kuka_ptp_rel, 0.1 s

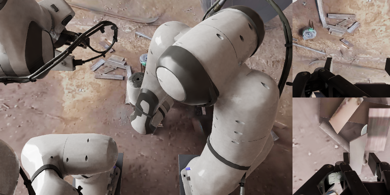R joints 40 18 3 -158 -13 175 -8, 262 48 27, 0 0 -100, -89 46 0, 39. L joints 2 -64 8 -161 3 125 7, 343 269 443, 47 -1 -88, 3 100 0, 89. Camera -114 -2 969, 45 3 -89, 3 -100 -2

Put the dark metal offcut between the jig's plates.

R: PTP_REL {A1 -0.05, A2 0.01, A3 0.05, A4 0.05, A5 -0.01, A6 -0.06, A7 0.00}
R: GRIP(39.9)
